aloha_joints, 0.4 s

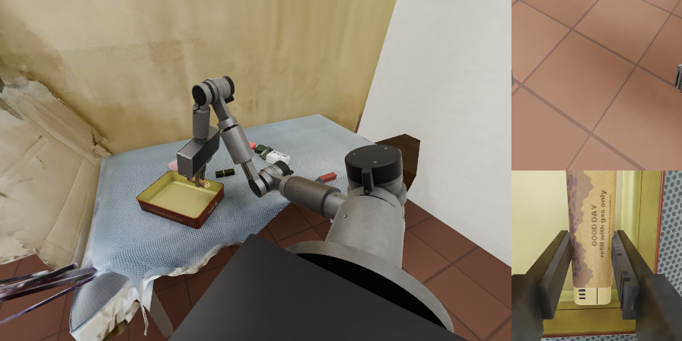R joints 159 -66 -92 -81 18 136 -16, 565 -446 79, 24 -4 -97, 17 -98 8, 21. L joints -79 -88 103 -100 17 44 -21, 589 396 -228, 73 2 -69, 2 -100 -1, 92. Torso joints 400. Base. Head -59 35. Camera 109 -47 536, 42 -70 -58, -86 -52 0
[-1.380, -1.544, 1.806, -1.738, 0.292, 0.768, -0.369, 1.00, 2.777, -1.158, -1.603, -1.415, 0.319, 2.373, -0.278, 0.23, 0.400, 0.000, 0.000, 0.000, -1.036, 0.618]

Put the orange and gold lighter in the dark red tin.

[-1.380, -1.544, 1.806, -1.738, 0.292, 0.768, -0.369, 1.00, 2.791, -1.176, -1.627, -1.279, 0.303, 2.352, -0.290, 0.00, 0.400, 0.000, 0.000, 0.000, -1.034, 0.617]
